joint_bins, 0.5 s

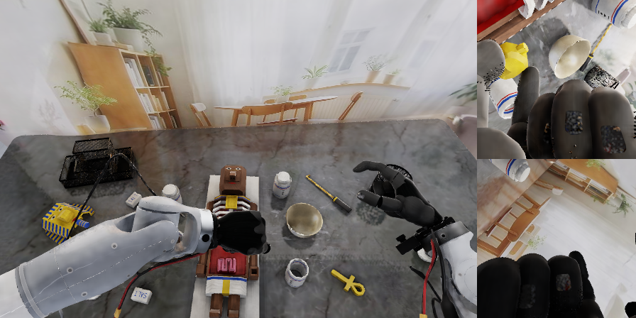R joints -108 -55 99 -96 1 -26 11, 437 -269 229, 24 97 7, -97 23 13, 59, tips -35 -112 221, -17 -182 209, -6 -114 116, 1 -118 100, 4 -112 83. L joints 55 -54 -25 -96 99 -31 12, 378 -40 98, 10 -7 -99, 27 -96 9, 25, tips -13 151 194, -5 175 186, -14 134 98, -5 130 90, 3 129 80. Camera 98 -12 714, 66 -1 -75, -1 -100 0

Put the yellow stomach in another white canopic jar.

128 128 128 128 128 128 128 162 128 128 128 128 128 128 128 128 128 128 128 128 128 128 128 110 119 155 120 184 136 145 12 128 128 128 128 128 128 128 128 128 128 128 128 128 128 128
